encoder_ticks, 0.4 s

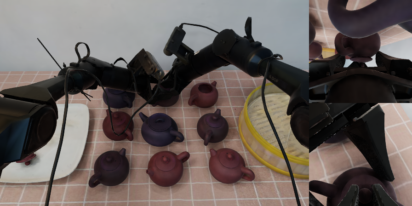R joints 19 145 -126 38 47 -70, 548 3 76, 33 59 -74, 92 -37 11, 12. L joints -12 147 -115 -75 50 103, 548 12 55, 32 -79 -52, 93 36 2, 62. Camera 17 33 554, 69 1 -73, 0 -100 -1
2268,3699,612,2476,2579,1248,12,1915,3722,739,1200,2613,3222,62

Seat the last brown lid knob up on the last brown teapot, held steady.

2269,3683,628,2479,2577,1245,27,1913,3723,741,1215,2609,3211,62
